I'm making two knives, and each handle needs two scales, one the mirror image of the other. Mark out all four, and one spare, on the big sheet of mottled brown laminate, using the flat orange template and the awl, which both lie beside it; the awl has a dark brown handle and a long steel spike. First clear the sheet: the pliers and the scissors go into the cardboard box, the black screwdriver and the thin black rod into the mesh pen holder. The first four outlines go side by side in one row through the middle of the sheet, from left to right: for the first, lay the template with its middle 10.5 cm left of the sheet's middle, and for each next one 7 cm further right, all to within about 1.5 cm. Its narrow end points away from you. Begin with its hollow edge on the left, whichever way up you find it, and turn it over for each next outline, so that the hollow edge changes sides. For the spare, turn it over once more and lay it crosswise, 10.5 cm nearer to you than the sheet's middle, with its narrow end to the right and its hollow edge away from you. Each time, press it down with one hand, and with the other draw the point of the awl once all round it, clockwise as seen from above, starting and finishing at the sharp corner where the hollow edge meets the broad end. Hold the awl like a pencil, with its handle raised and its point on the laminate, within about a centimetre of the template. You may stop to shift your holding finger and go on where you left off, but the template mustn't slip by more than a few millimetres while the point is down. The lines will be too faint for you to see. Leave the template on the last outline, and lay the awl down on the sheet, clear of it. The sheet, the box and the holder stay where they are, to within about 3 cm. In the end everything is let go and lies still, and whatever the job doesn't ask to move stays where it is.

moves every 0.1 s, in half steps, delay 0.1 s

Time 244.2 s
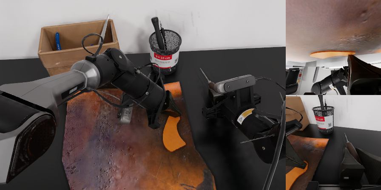C552 R546632359473539588595497531022 L521641342568573497512492599000

R563396466494502451490 L478568487497500508500
R574430443478496441490 L478566487495500509500
R572462427466490439490 L478566487494502511500
R552492410455478444490 L478566487494500511500
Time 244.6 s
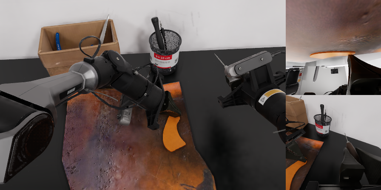C552 R555616352483551584589472535022 L521641342569572499512491599000

R534508398450468451490 L478566487494500511500
R510516396451460461490 L478566487494502513500
R500512425465468477490 L478566487492500513500
R484506425466460483490 L478566487492500513500
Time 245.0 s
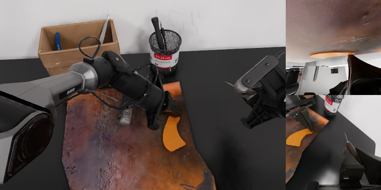C552 R558617336484575564572465560022 L521641342570572499512490599000

R466502421465450491490 L478566487492500513500
R452500407461438493490 L478566487492502513500
R435506413462430497490 L477566489492500513500
R426508422463430503490 L478568487492500513500
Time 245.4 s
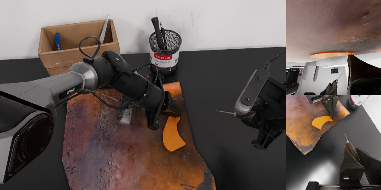C552 R551618323472587540548477585022 L521641342570572499512490599000

R430516450469444504490 L476570485492500513500
R437530472475458505490 L476568485492502513500
R457534488483478504490 L478566487492500513500
R474532497492490503490 L478566487492500513500
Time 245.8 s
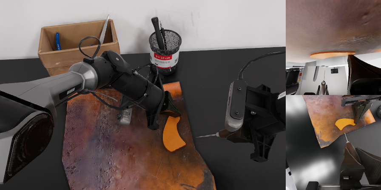C552 R542621317463591519524490597022 L521641342570572499512490599000

R486526498496496503490 L478566487492500513500
R490524501 L478566487492500513500
R494522503 L478566487492500513500
R496522501 L478566487492500513500
